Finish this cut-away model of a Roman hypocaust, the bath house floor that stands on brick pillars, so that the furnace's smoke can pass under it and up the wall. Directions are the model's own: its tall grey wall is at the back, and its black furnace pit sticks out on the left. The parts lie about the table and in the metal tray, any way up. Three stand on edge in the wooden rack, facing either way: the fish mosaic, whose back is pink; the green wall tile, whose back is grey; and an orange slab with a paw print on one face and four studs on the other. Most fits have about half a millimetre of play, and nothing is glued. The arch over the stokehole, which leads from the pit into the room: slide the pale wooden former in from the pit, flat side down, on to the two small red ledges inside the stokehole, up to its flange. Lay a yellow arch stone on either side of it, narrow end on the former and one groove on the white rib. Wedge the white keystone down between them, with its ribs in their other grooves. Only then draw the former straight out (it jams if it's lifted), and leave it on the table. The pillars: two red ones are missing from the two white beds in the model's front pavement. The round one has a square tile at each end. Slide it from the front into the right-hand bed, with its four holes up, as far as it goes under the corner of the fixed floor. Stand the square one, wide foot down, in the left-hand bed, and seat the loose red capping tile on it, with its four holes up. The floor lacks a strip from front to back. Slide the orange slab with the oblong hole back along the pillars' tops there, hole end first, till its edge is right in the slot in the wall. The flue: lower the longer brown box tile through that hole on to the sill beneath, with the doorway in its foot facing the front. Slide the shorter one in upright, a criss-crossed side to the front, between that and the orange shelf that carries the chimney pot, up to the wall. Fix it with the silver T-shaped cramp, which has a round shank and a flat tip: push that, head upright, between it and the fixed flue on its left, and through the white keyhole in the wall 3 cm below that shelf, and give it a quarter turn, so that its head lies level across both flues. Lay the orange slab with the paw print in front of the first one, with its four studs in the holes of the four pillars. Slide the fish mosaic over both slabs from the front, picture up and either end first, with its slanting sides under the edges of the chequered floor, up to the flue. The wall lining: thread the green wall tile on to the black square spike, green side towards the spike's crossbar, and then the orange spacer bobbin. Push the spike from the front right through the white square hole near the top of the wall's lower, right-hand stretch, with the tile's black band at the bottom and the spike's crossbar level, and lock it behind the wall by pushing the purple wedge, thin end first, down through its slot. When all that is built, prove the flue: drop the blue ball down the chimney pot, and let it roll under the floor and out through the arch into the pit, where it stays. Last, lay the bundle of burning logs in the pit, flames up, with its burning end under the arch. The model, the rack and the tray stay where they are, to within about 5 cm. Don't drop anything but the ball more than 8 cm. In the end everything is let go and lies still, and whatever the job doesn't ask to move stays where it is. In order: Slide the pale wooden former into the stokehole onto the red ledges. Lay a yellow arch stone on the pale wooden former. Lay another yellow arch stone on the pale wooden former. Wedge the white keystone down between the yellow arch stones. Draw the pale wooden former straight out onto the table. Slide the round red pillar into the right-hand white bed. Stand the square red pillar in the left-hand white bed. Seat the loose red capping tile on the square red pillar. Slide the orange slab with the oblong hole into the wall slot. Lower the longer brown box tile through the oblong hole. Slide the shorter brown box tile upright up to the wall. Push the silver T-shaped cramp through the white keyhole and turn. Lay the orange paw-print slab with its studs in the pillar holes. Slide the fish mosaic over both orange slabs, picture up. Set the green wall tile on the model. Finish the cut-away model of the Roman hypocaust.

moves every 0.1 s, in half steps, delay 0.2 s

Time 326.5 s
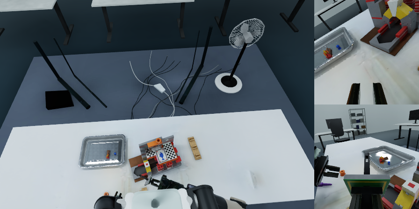C555 R487808320406510534535508593014e600774275 L433830307519538590587536467017e405752218

L492504501498496500500e500500500
L474512500492492497500e500496498
L454524499482486495500e498492498
L434530493476478494500e496488496
L429530489473476490500e494484496
L429530485471476486500e494482496
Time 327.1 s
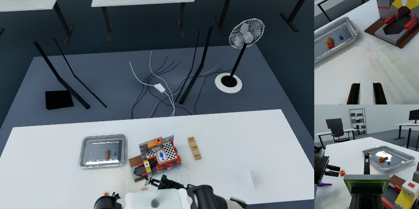C555 R487808320406510534535508593014e600774275 L424835307511548587591530472017e404751218

L435522483471476482500e494482496
L447514484473478480500e494482496
L459508485479482481500e494482498
L473502490485486481500e496486498
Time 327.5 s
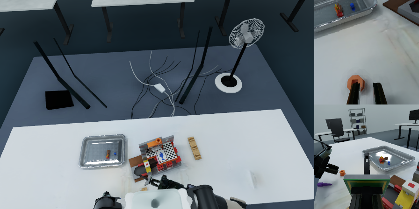C555 R487808320406510534535508593014e600774275 L411840303504565576598513484017e403747217

L482498493489488483500e498488498
L490496497493494489500e498492498
L496498498e498496500
hold
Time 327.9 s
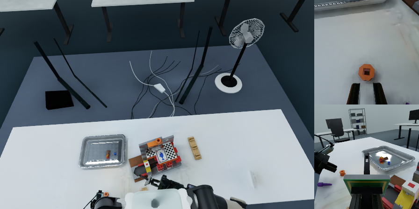C555 R487808320406510534535508593014e600774275 L407840301506571571600500492017e403745217

hold
hold
hold
L502504506500502500528
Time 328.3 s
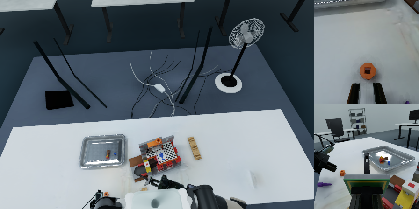C555 R487808320406510534535508593014e600774275 L406840301506571570600500492017e402745217

L501510512500504500528
L501514516500506500518
L501514514500508500500
L501514514500508500500
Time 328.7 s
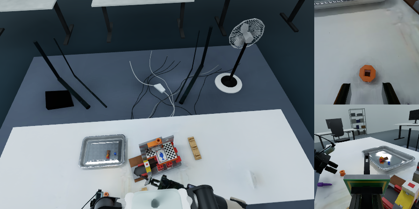C555 R487808320406510534535508593014e600774275 L407842303508571570599500489044e400746219

L503514514500506500500
L503514514500506500500
L503514514500506500500
L503514514500508500500
